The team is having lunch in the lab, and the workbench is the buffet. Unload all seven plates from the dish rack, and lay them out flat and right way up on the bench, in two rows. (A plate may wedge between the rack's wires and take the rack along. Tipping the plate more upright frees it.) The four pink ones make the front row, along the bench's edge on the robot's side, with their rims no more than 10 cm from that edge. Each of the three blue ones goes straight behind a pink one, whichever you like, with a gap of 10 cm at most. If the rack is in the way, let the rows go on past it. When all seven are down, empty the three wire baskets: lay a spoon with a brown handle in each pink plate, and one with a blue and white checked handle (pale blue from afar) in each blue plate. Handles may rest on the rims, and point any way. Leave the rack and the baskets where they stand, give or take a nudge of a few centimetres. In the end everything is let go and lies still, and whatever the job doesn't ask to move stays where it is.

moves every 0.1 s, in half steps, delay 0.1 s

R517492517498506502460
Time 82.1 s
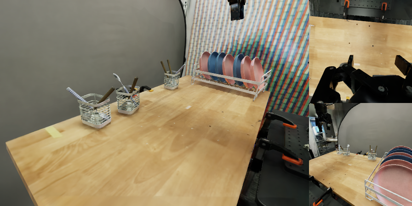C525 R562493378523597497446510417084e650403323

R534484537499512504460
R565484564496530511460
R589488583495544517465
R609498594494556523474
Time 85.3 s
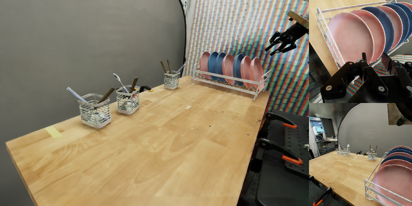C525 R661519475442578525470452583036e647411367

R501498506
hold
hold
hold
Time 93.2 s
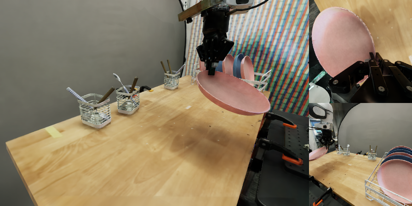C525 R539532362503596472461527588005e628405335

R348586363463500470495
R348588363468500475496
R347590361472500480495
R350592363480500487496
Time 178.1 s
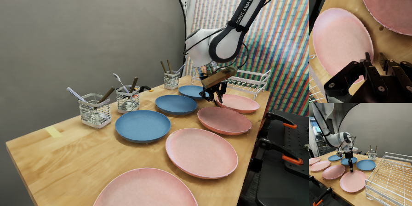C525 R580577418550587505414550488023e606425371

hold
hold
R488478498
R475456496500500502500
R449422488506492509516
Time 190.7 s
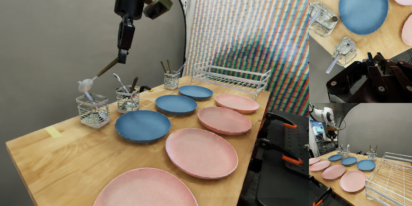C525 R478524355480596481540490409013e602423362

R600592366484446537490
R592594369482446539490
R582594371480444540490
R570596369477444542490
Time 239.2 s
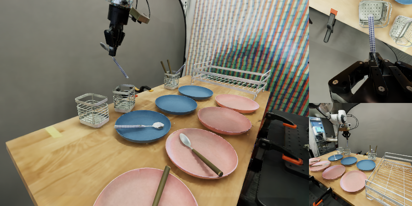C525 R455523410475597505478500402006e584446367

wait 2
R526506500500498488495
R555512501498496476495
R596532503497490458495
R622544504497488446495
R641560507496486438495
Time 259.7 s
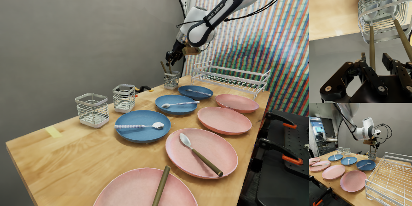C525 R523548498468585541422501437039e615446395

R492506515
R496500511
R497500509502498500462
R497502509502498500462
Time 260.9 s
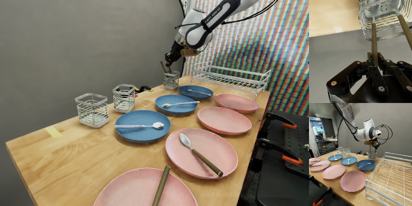C525 R521547500467584542423502436013e614448396

R488422500
R494404499
R502386498
R506378497
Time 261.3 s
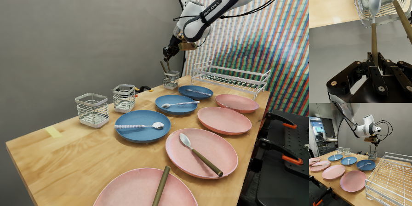C525 R517536502466584543423502436013e614446395

R507382495
R507390493
R506426489
R508460485
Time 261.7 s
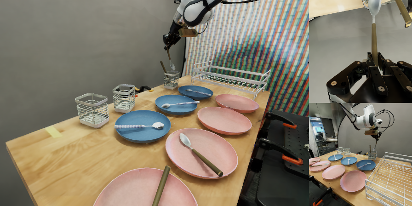C525 R517520504467584544423503437013e616441393

R508486485
R508498485494498501490
R508498485
R506498485494500501490e502486489
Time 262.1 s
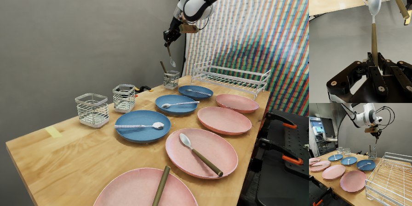C525 R517518503467584544423503436013e617439392

R506498485e500486490
R506498487
R506496489
R507496493
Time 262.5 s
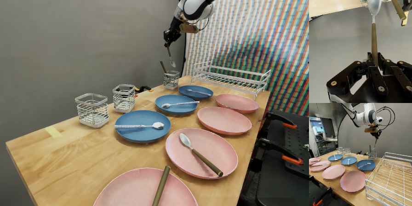C525 R517518502466584542423501436013e617439392

R508496497
R504498499
hold
hold
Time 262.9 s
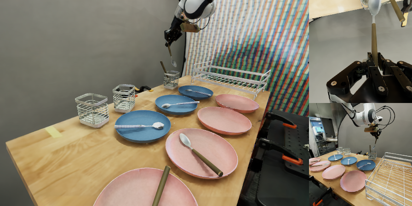C525 R519518502467585542423502436013e617437391

R496502501
hold
hold
hold
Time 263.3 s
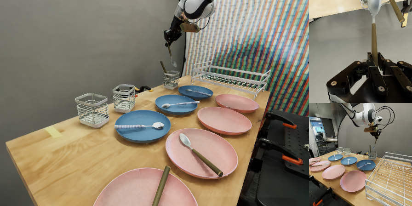C525 R518518501467585542423502436013e617437390

R519506483495498495490
R540512461488496490490
R572528431481494481490
R596538407476490476490
R615550386471488470490
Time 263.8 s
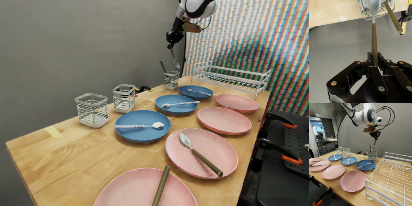C525 R525522495474590535424503435013e619434388

R625558374469488469490
R628564367466488467490
R628566366466486467490
R626568368466486467490
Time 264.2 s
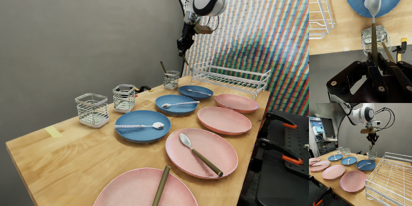C525 R544533478489598517428504431013e625427384

R625568370466486467490
R621568373468486467490
R617570375469486469490
R614572380469486469490
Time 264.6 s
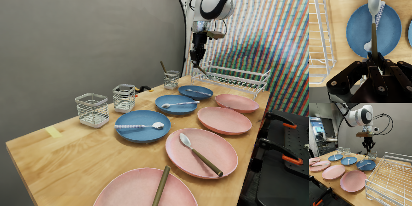C525 R563545459507600498433503426013e627423381

R615576386469486469490e501492492
R609578399475488474490e499498496
R601580409480488477490
R581578424490490486490
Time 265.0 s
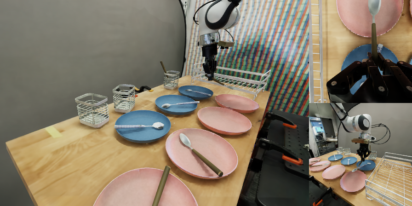C525 R580558441522596482436500423013e628422381

R565576439494492491490
R541570465501492496490
R524566484506492499490
R506558499508492501490
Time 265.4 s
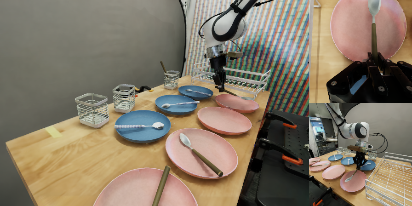C525 R590568432526594477437499422013e628423382

R495552509508494501490
R490540512508496501490
R486528514508496501490
R485520517508496499490
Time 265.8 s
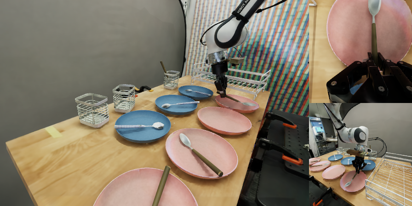C525 R591574430526594478438499422013e628425383

R485516517508498499490
R485514519508498499490
R485514519508498501490
R485514519508498501518
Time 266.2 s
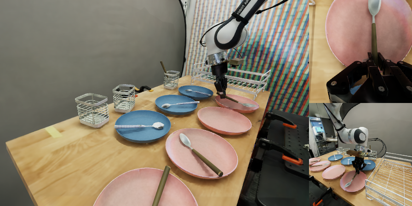C525 R591574430526594478438499422013e628425384

R485516519508498501518
R487516518506498501518
R486514514504498499508
R488512514
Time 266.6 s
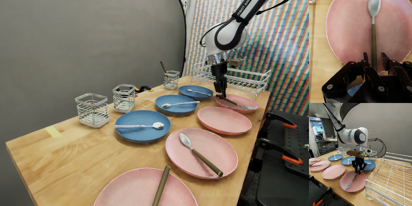C525 R591575431526594479438500422031e628426384

R486508516
R486508516
R488506514
R489506508
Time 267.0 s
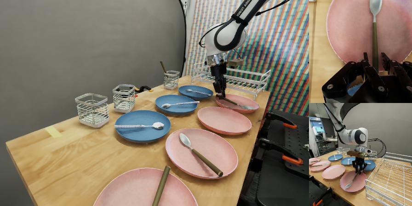C525 R590576432527594480439501421030e627426385

R492504503
R496502501
hold
hold
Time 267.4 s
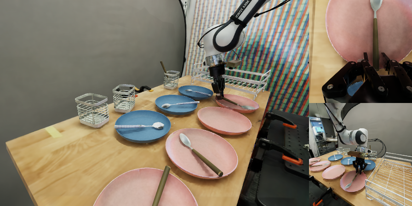C525 R589577433527594481439501421030e627427386

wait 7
R493474505502498502500
R482450513503498504500
R453422534507492515508
R429402550510486525508
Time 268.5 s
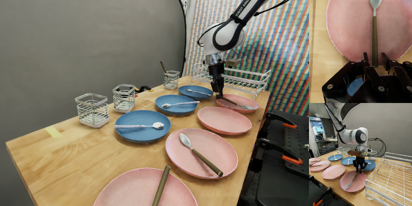C525 R586573435525595483439502421032e628426384

R402394567514478538506
R383396578516474548500
R370406584517470552500
R364416587517468554500
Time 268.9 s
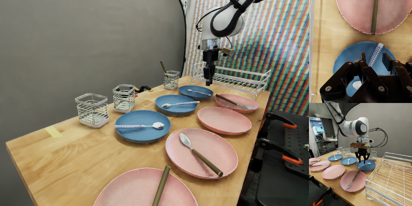C525 R569558447505600495449499414039e630422381

R359424592517468554500
R355430595517468556500
R350438598517468556500
R347446602517468556500e505564568
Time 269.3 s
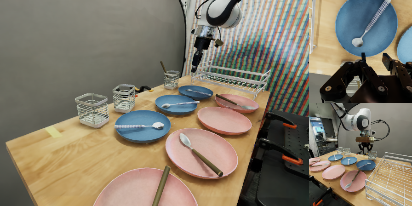C525 R549544461479598506463498407039e633424384

R348456600517468556500
R350464598515470554500
R364482587511474545500
R377498579508478537500
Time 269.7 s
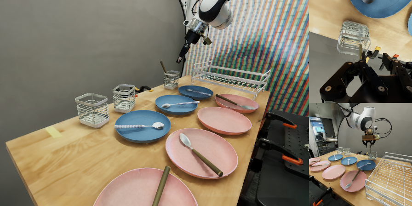C525 R529536474455589511477500403039e634432392

R414508557504486526500
R443512536503490518500
R464510518502494510500
R475506508501496506500
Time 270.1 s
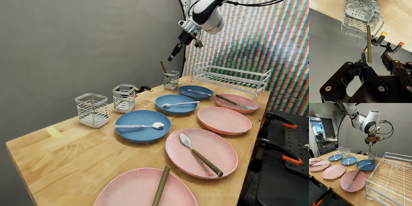C525 R521537481446584510481500402039e633441398

R480504503
R482504501
R486504500
R492506503
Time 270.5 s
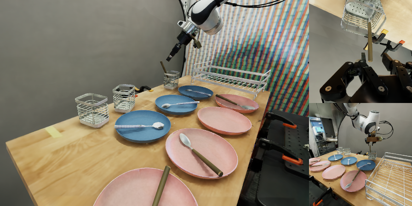C525 R518537480445583510482500402039e632442399

R499506504
R503504504
R504502501
hold
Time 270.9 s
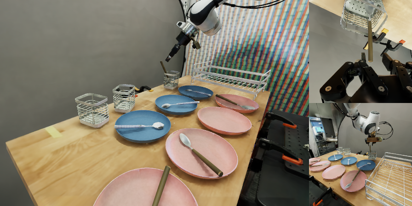C525 R518538481445583510483500402039e631443399

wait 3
R492516499500498500500
R480534501
R470548505502496500500
R465558508
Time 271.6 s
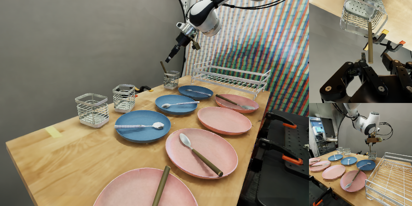C525 R517540481445583509483500401039e630445400

R465554510
R468548513
R478532514
R486520514
